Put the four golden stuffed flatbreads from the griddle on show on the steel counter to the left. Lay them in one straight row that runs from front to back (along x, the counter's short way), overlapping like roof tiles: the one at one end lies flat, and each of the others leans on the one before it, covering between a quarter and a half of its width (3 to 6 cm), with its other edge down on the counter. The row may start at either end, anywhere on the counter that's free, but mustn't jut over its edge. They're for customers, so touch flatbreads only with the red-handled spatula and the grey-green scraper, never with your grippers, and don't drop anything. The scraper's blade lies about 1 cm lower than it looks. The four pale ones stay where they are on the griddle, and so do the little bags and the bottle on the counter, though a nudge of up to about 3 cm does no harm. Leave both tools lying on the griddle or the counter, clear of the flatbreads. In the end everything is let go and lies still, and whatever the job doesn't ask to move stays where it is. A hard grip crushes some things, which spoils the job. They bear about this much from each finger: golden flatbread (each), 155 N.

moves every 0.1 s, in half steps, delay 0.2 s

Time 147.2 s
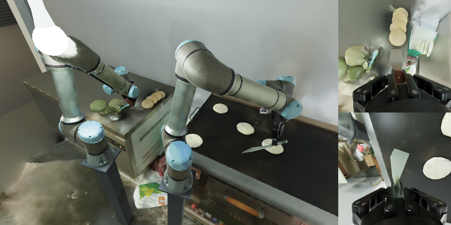C539 R633669396498590456569533564020 L428701525509598520592500460027

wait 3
L501470504510494497490
L501440509518490496490
L502430520524486493490
L501446528521488495490
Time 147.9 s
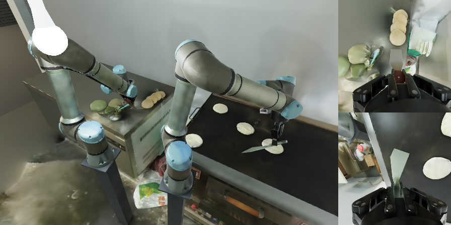C539 R633669396498590456569533564020 L428697524509597523592500462027

L501456534521488495490
L501456532521490495490
L502472520514494496490
L500490506
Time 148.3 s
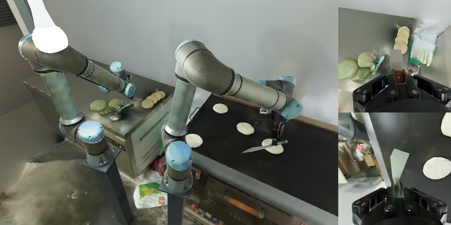C539 R633669396498590456569533564020 L428687530510592537595502469027

hold
hold
hold
L503500510
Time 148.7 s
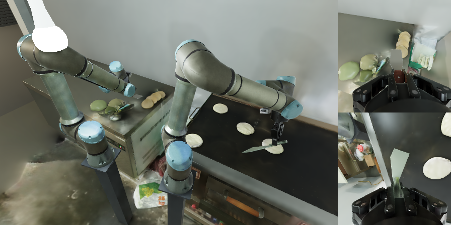C539 R633669396498590456569533564020 L428685532510591541596502471027

L510498537503498499490
L519498579508496496490
L524504619510494495490
L524514650515492495490
L521528675515490495490
L512546689519490494490
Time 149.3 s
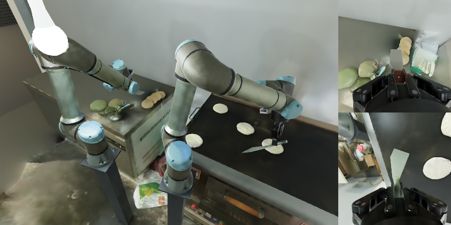C539 R633669396498590456569533564020 L432685547511588546597501474027

L502564695518490496490
L489582689518490496490
L477594676518488496490
L467602656518490496490
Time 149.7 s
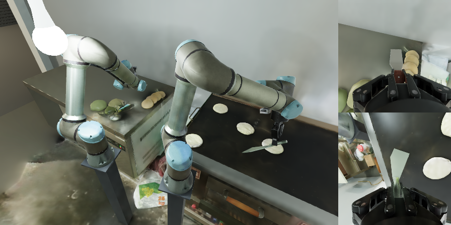C539 R633669396498590456569533564020 L434694582511582556598501480027

L461602630516490497490
L462592603513492498490
L466574573511494500490
L477548543506496500490
